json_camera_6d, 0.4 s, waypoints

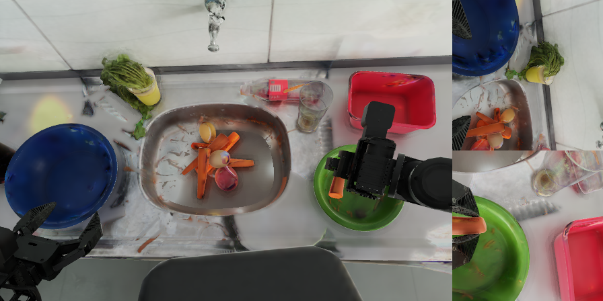R 283 42 772, 14 4 99, 96 26 -14, 24. L -312 112 678, 21 -58 79, 98 18 -13, 95. Camera 958, -5 -34 -94
{"right": {"position": [0.283, 0.042, 0.772], "rotation": [0.261, -0.965, 0.004, 0.956, 0.258, -0.143], "gripper": 0.024}, "left": {"position": [-0.312, 0.112, 0.678], "rotation": [0.067, -0.798, -0.599, 0.976, 0.176, -0.125], "gripper": 0.095}}

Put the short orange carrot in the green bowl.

{"right": {"position": [0.303, 0.061, 0.800], "rotation": [0.261, -0.965, 0.007, 0.955, 0.257, -0.149], "gripper": 0.000}, "left": {"position": [-0.312, 0.112, 0.678], "rotation": [0.067, -0.798, -0.599, 0.976, 0.176, -0.125], "gripper": 0.095}}
